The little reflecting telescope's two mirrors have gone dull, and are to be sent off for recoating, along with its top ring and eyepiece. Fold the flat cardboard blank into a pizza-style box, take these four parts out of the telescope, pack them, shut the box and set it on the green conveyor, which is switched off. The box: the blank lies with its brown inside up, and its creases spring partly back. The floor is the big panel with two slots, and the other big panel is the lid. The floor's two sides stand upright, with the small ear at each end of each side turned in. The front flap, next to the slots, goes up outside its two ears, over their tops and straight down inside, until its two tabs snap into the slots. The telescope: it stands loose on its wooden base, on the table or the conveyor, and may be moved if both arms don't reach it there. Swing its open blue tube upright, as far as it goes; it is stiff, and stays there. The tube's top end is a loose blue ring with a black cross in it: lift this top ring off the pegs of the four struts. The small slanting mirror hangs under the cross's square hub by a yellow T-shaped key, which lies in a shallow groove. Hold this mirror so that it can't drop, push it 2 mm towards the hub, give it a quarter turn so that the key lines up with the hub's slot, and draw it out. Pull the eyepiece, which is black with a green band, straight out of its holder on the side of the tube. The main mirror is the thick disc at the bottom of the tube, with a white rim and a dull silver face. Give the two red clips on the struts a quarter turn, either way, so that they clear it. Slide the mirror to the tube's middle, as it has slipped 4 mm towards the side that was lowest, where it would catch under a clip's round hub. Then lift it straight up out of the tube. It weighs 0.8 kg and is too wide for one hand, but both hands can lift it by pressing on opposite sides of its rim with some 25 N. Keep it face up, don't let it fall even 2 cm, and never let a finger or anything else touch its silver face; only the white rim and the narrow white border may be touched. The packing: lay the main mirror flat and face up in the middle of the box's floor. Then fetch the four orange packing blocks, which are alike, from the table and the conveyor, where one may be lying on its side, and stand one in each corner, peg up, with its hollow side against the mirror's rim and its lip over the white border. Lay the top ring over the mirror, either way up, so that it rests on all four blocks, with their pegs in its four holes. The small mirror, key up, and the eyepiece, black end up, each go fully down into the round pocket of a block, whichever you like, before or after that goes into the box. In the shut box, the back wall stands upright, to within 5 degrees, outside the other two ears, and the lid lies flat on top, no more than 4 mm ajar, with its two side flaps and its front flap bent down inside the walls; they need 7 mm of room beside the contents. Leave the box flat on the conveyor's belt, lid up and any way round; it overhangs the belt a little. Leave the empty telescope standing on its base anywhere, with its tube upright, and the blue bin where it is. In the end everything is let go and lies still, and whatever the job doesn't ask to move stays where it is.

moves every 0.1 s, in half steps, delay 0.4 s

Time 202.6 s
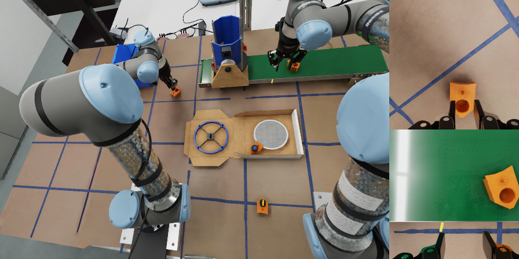C562 R559681402500600499600500495047 L427699409500600500425500566024

R526496522502492500500
R513496511
R506496505
R504496504
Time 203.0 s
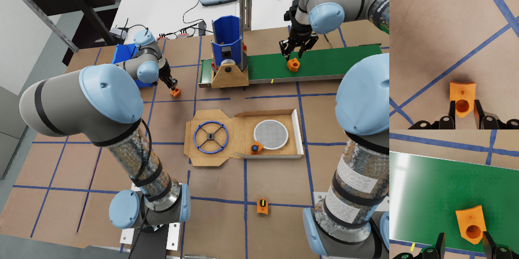C562 R570681412500600499600500509047 L427699409500600500425500566024

R502496502
hold
hold
hold
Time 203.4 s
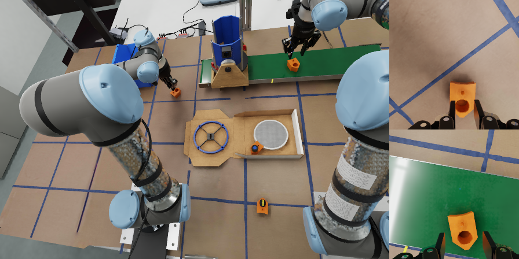C562 R572681414500600500599500511047 L427699409500600500425500566024

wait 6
R500502500498492500511
R498502500498482500511
R498502500498474500511
R498502502500468500511
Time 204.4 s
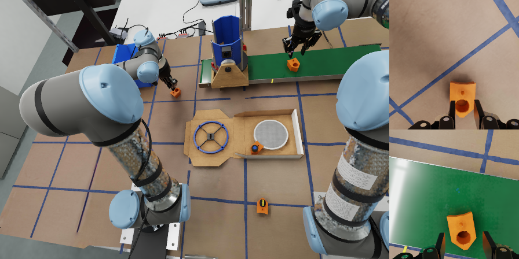C562 R572680414500600500599500511047 L427699409500600500425500566024

R498516500500474500500
R498528500500482500500
R498540500500490500500
R498548500
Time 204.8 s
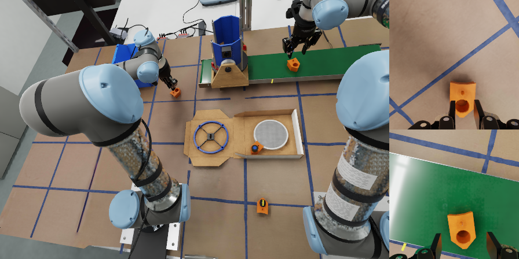C562 R572680414500600500599500517056 L427699409500600500425500566024

R498552500
R498554500
R498554500
R500554500
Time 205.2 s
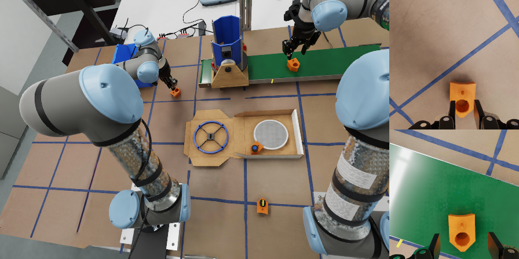C562 R572682414500600500597500525058 L427699409500600500425500566024

R500546500
R500540500
R500528500
R500520500
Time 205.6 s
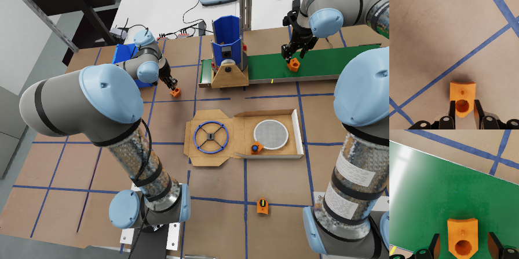C562 R572688414500600500597500526058 L427699409500600500425500566024

R500512500500498500460
R500510500500498500460
R500506498500500500460
R500504498
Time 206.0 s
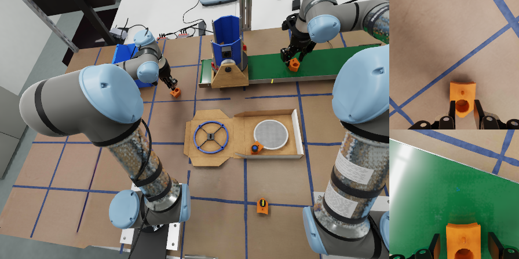C562 R572692414500600500597500526058 L427699409500600500425500566024

R498502500500500500460
R500500498500500500461
R500500498498500500461
R500500498498500500461
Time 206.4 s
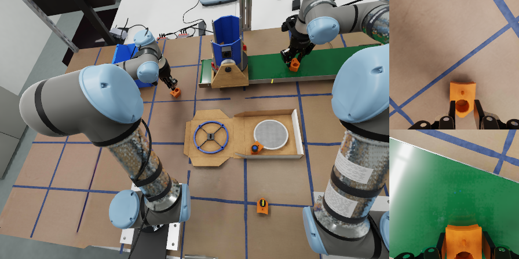C562 R572693414500600500596500526038 L427699409500600500425500566024

hold
hold
hold
hold
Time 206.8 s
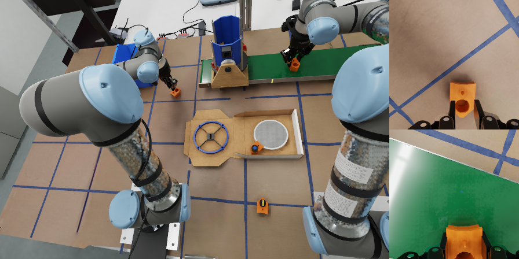C562 R572693414500600500596500526038 L427699409500600500425500566024

R500488498
R500476498
R500464498
R500452500
R500444502
R500450502
R500448502
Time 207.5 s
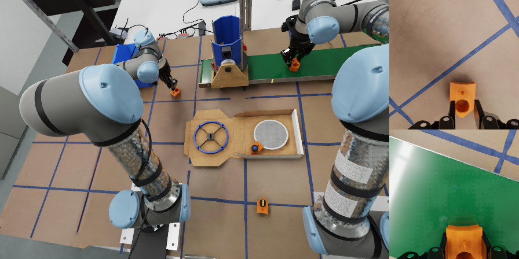C562 R572693414500600499596500526038 L427699409500600500425500566024

R500448502
R500444502
R500442502
R500442502
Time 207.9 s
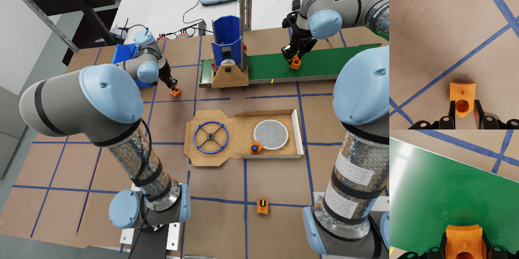C562 R572688414500600499596500526038 L427699409500600500425500566024

R500448502
R500460502
R500472502
R500480502
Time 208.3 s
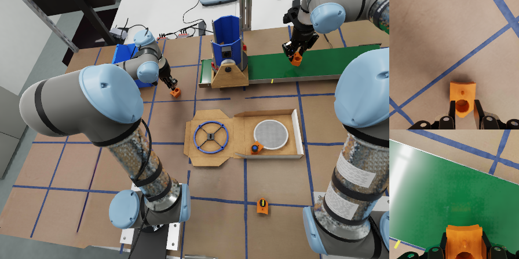C562 R572682414500600499596500526038 L427699409500600500425500566024

R500484502
R500488502
R500492502
hold
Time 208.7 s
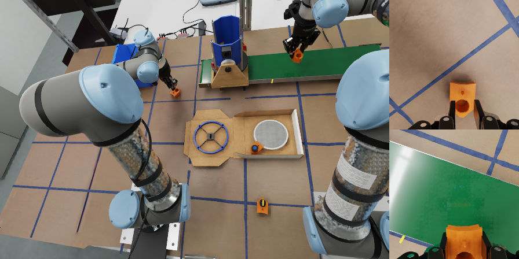C562 R572679414500600499596500526038 L427699409500600500425500566024

hold
hold
hold
hold
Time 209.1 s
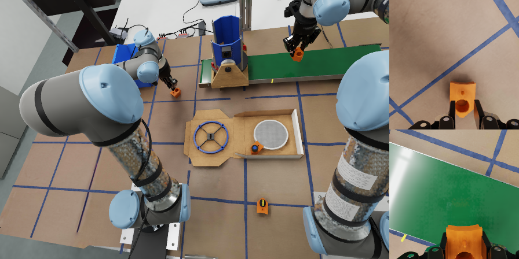C562 R572677414500600500596500526038 L427699409500600500425500566024

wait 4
R500504498
R497502490
R488500471500496500490
R475496440500490500490
R462492401502484500490
R448492358502478500490
R439496318500472500490
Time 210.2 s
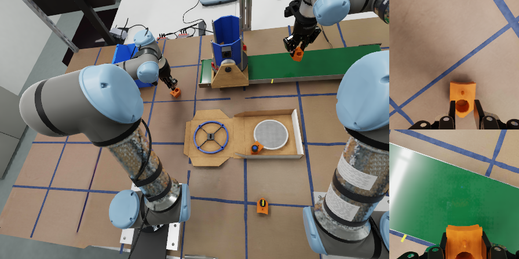C562 R572678414500600499596500526038 L427699409500600500425500566024

R432504283500468500490
R432516255500464500490
R448514304500470500490
R451526291500470500490
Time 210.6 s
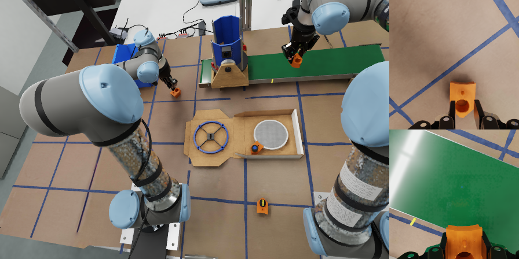C562 R567677401500600500594500533038 L427699409500600500425500566024

R456538279500468500490
R458550259502466500490
R468542308502474500490
R472550306502474500490
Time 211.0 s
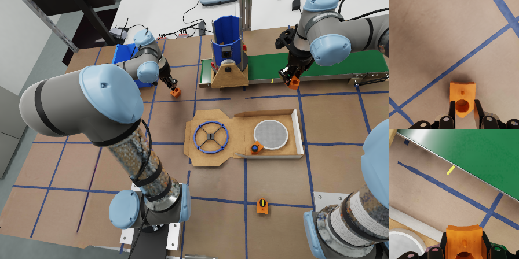C562 R560678377500600499590500544038 L427699409500600500425500566024

R479556313500474500490
R483560317500474500490
R487556337500476500490
R492546374500482500490
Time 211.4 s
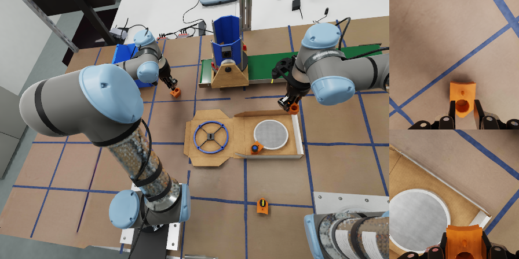C562 R555684349500600500583500556038 L427699409500600500425500566024

R495530416500488500490
R496518452500494500490
R498508476
R499502488
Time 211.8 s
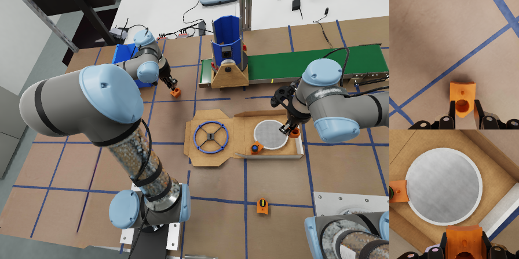C562 R553691328500600500577500564038 L427699409500600500425500566024

R500500496
hold
hold
hold
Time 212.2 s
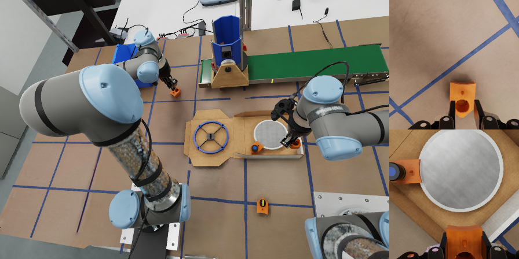C562 R553693322500600499575500566038 L427699409500600500425500566024

hold
R500512500502500502490
R500524500
R500536500504500504490
R500542500504500504490
R500546500504500504490
R500536500
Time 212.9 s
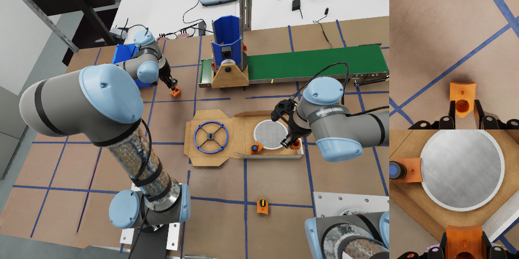C562 R552694322500600500575500566038 L427699409500600500425500566024

R500534500
R500532500
R500532500
R500532500
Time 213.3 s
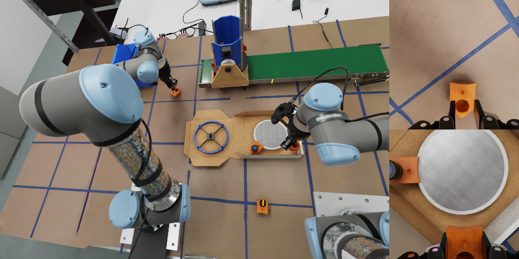C562 R552698322499600502575500566038 L427699409500600500425500566024

R500530500
R500528500
R502526500
R502524500
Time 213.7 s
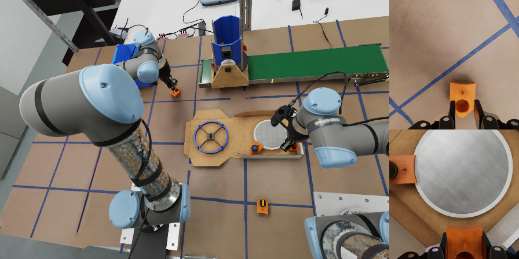C562 R552702322498600503575500566038 L427699409500600500425500566024

R500522500
R500520500
R498518500
R498516502
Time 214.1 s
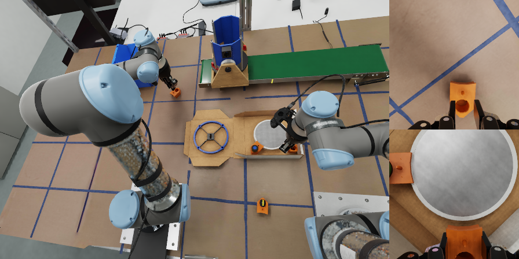C562 R553705322498600503575500566038 L427699409500600500425500566024

R498514502
R496512502
R496512502
R498508502
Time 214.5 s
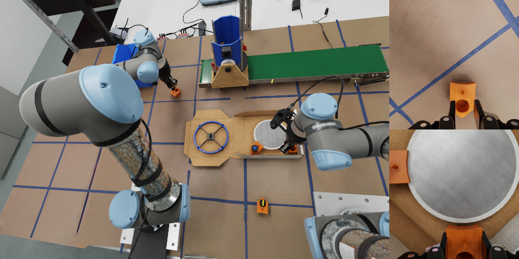C562 R553707322498600503575500566038 L427699409500600500425500566024

R496508502
R496508502
R496508502
R496506502
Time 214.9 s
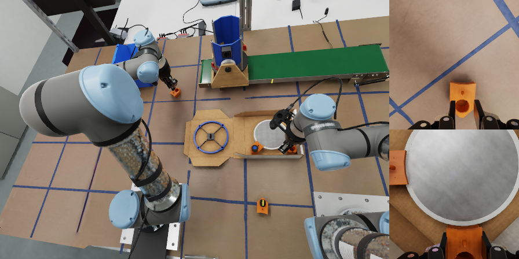C562 R552709322498600503575500566038 L427699409500600500425500566024

R498506502
R498508502
R498508502
R498506502
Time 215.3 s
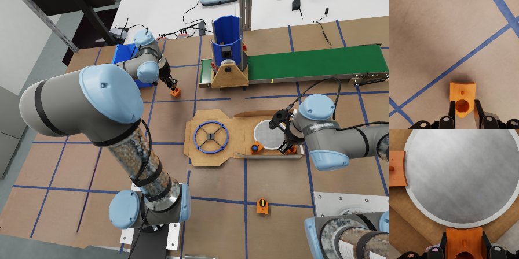C562 R552710322498600503575500566038 L427699409500600500425500566024

R498506500
R500508500
R500506500
R500506500
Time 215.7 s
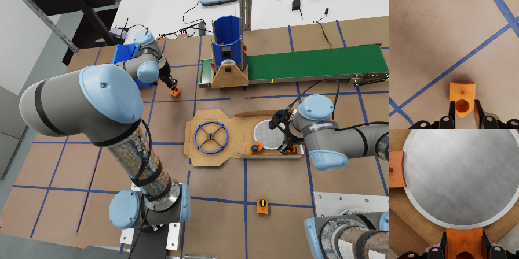C562 R552710323498600502575500566038 L427699409500600500425500566024

hold
hold
hold
hold
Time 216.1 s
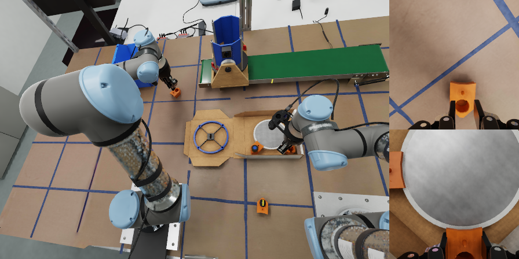C562 R552711323498600502575500566038 L427699409500600500425500566024

hold
R500500500500500502514
R500500500500500502508
R500500500500500502508
R500500498500500500508
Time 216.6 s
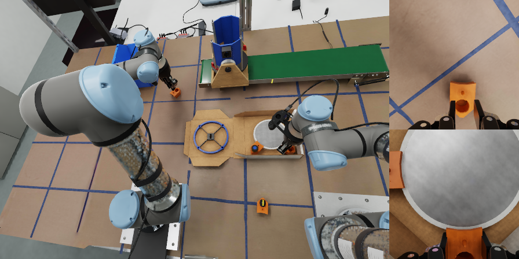C562 R552711323498600502575500566038 L427699409500600500425500566024

R500500498500500500508
hold
hold
hold
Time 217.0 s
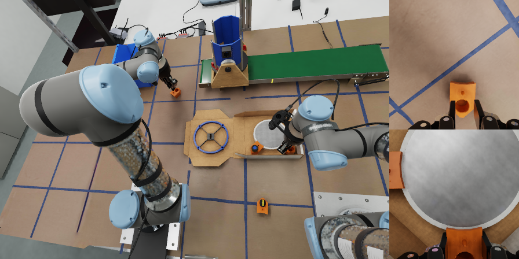C562 R552711323497600502575500566043 L427699409500600500425500566024

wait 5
R500488500
R500476500
R500464500
R500456504
R500452502
R500452502
